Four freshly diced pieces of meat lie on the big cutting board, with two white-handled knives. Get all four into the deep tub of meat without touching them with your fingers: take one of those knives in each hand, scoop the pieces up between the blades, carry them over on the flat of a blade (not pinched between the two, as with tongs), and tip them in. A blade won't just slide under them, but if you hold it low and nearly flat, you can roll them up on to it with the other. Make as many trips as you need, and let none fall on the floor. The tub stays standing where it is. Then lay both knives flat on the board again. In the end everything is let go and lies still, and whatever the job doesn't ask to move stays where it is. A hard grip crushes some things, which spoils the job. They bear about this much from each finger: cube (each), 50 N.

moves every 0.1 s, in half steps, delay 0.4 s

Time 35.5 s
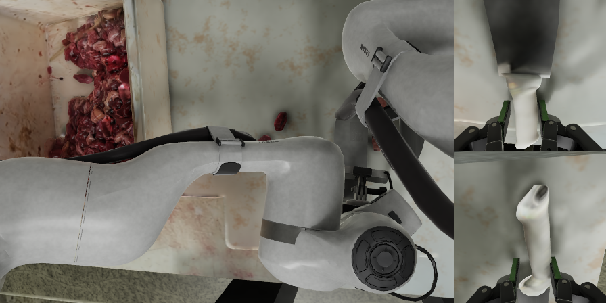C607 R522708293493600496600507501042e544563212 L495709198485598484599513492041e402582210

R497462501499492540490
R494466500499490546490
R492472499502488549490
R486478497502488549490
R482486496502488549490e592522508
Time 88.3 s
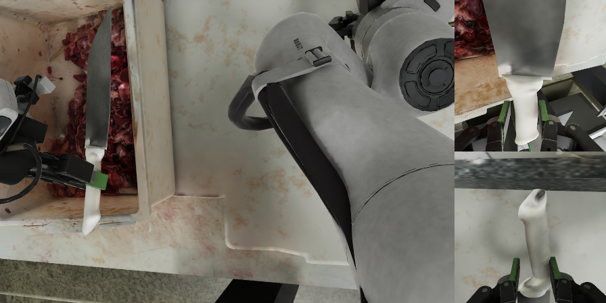C607 R503695293484592537598511516042e526555201 L406652224533588466594468508041e362550138

R531516483491490482490 L563524508512504527490
R525526483492492485490 L562532504511504525490
R521536482492492487490 L561542501511502525490
R523544482492492487490 L570552500511502525490
R518536485491494489490 L552546501511502518490
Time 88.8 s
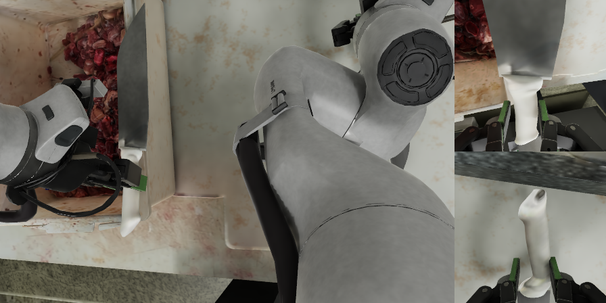C607 R507695292493594534598499522042e518555196 L420655224518594469598483504041e366544144

R512542489492496493490 L553554499509502516490
R504548493493496496490 L551562498510502514490
R499556496494496498490 L559574494510500514490
R499548497 L546560496507500511490
R498544499 L535568501508502507490
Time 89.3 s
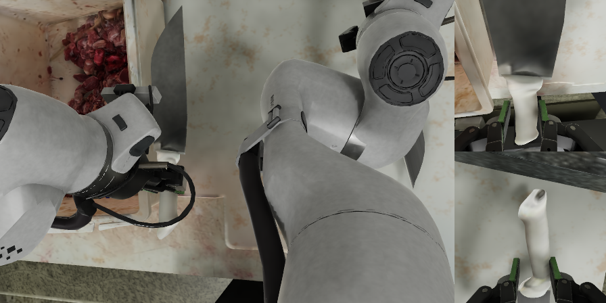C607 R510699291498594533597493524042e514558194 L431660223507596472600494502041e370540153

R496538501 L523580508509504503490
R496536501 L516592508510504501490
R496530501 L515602507509506497490
R496526501 L515604511510506495490
R496520501 L516608514510506491490
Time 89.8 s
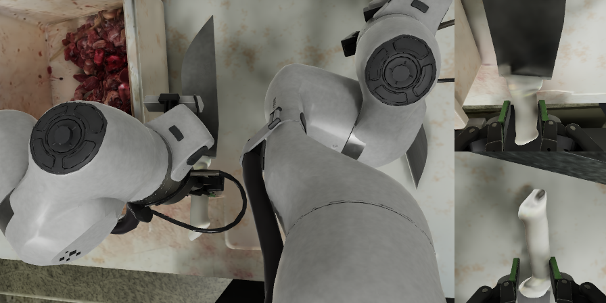C607 R511705290500595531596491526042e513563195 L440671221500596474600501501041e374542164

R496518499 L518582515507504492490
R496516499 L518584515507502492490
R498516499 L518584516507502492490
R498514499 L515586518507502492490
R500510500 L516572514507502492490
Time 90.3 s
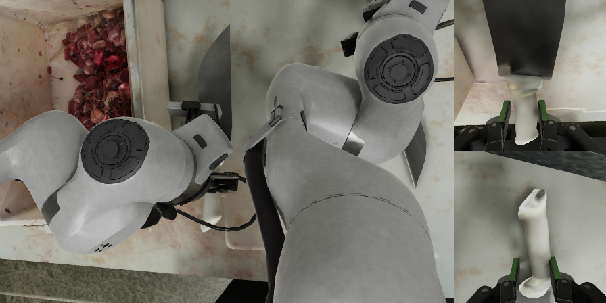C607 R511707290500595531596491526042e513565196 L439688220498597476600501497041e374548173

R500504500 L518564515506502494490
L516554514506500494490
L514548515506500496490
L514544515506500496490
L512538515508500496490
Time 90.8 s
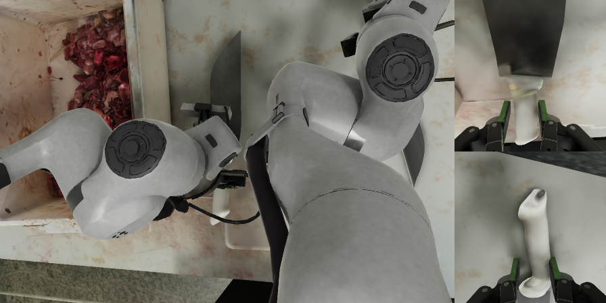C607 R511709290499595530596493526042e513566197 L440700220500597477600499495041e372557179

L513536513508500496490
L511530510508500496490
L511528510506500496490
L511528510506500496490
L509526511506502496490
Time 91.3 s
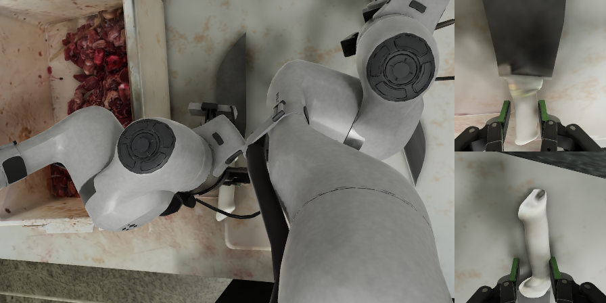C607 R511709290499595531596493526042e513566197 L440706221501597477600498496041e372563181

L509522511507502498490
L511518512507502498490
L511514510507502498490
L509514510508500496490
L508512509506500496490
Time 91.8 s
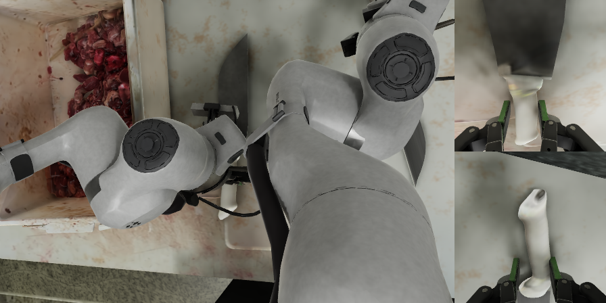C607 R511709290499595531596493526042e513566197 L440709221501597477600498496041e372565182

L508512509506500496490
L506510506
L504506506
L503504503
hold
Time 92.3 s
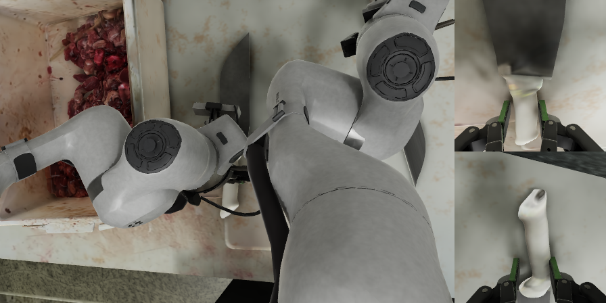C607 R511709290499595530596493526042e513566197 L441710221502598478600497496041e372566183

hold
hold
hold
R501498498500500500522 L498500499499500502523
R501498498500500500522 L498500499499500502523
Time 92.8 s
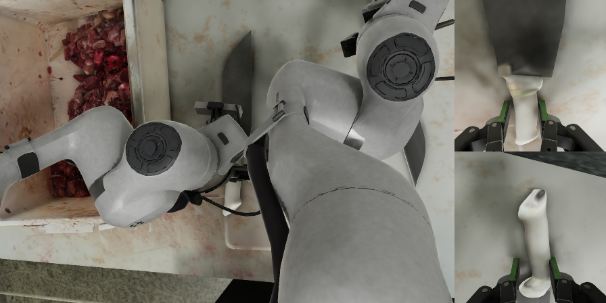C607 R511709290499595530596493526042e513566197 L442711222503598480600496495041e372566184

R501498498500500500522 L498500499499500502523
R501500498500500500515 L498500499500500500516
R503502497500500500505 L498500499500500500506
R504506495
R504506495
R501504498
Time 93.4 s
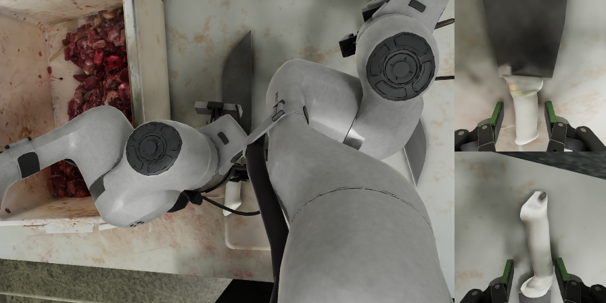C607 R510708291499595531596493526064e513566197 L442711222502598480600497495064e372566184

hold
hold
hold
hold
hold
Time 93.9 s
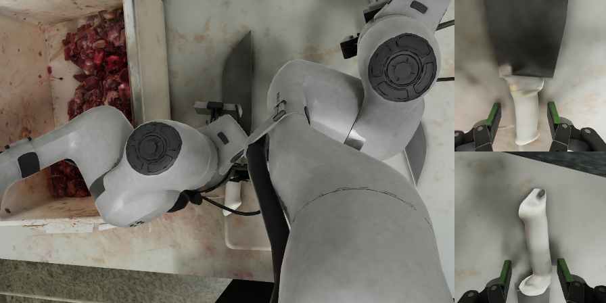C607 R511709290499595530596493526063e513566197 L442711222502598480600497496064e372566184

R499498504 L501498498
R499496504 L501496498
R499478504 L501476498
R499458504 L501458498
R506422502 L499420496
R516394497 L498386489
R527370490 L491358476
R530358480494500498500 L483346463496506505500
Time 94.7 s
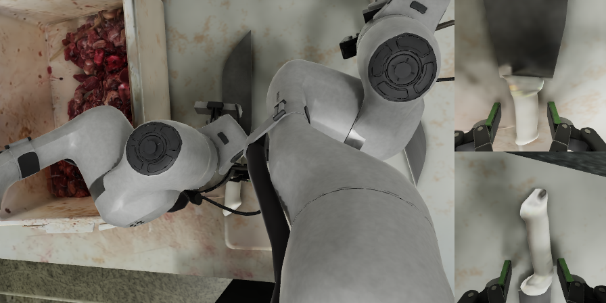C607 R510708290498595530596494526063e514564197 L442710222503598480600496495064e372565183

R530376474492500497500 L479368455494508506500
R527400469492502497500e518412451 L476396452493508508500
R519442468492502497500e515442467 L479438455491508508500
R513474468492504497500 L486466461492506506500e506468470
R509494473492504497500 L491484470492506504500e501486484
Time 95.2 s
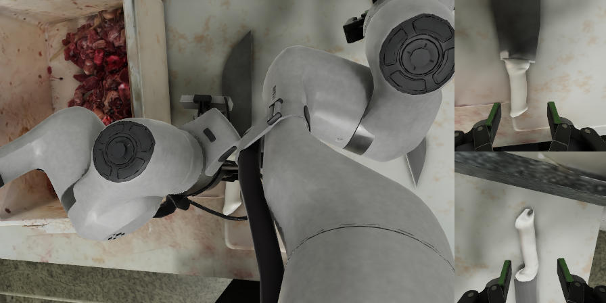C607 R513686294498594534596492527063e515552191 L444688225506598483600494498064e372553174

R506502481492504497500 L496490473491506501500
R505504485494504498500 L497492478491504501500
R502500488494504498500 L497492478491504501500
R503498492 L498492482494504500500
R501498496 L499494489
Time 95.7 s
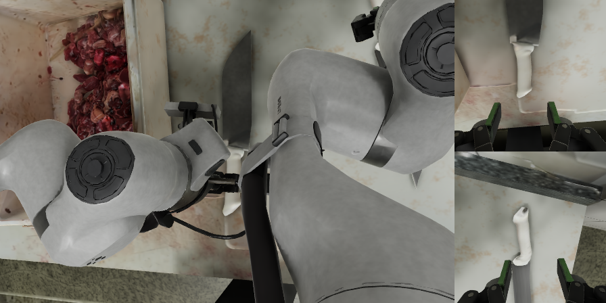C607 R515679292498595533596493527063e517544187 L442682222503599483600497497064e373545168

L500496494
L499498497
hold
hold
hold
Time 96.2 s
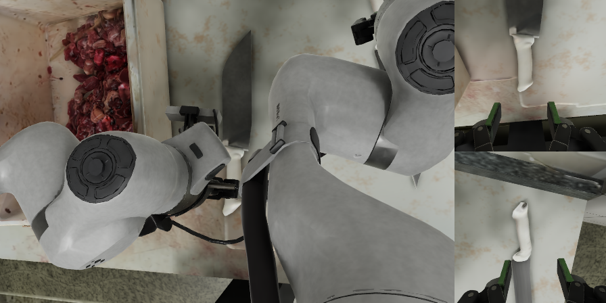C607 R515679290499595530596493526063e516543186 L442681219502598480600497495064e373544167

hold
hold
hold
hold
hold
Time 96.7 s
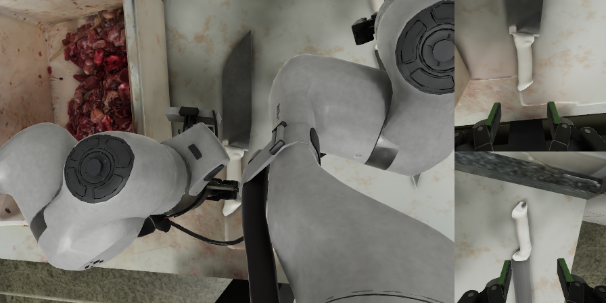C607 R516679290499595530596493526063e516543186 L442680219502598479600497495064e373544167

hold
hold
hold
hold
hold
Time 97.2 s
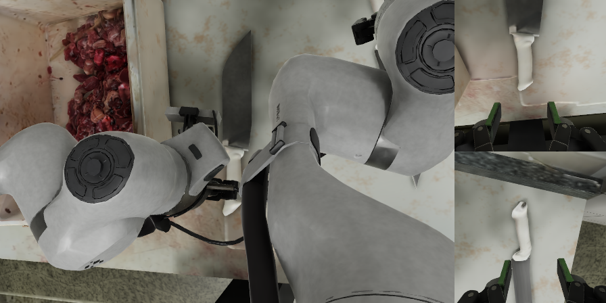C607 R516679290499595530596493526063e516543186 L442680219502598479600497495064e373544167

hold
hold
hold
hold
hold
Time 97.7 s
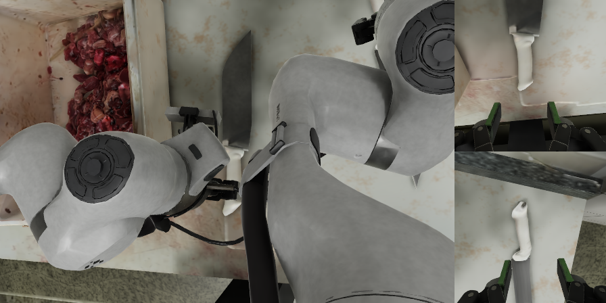C607 R516679290499595530596493526063e516543186 L442680219502598479600497495064e373544167

done
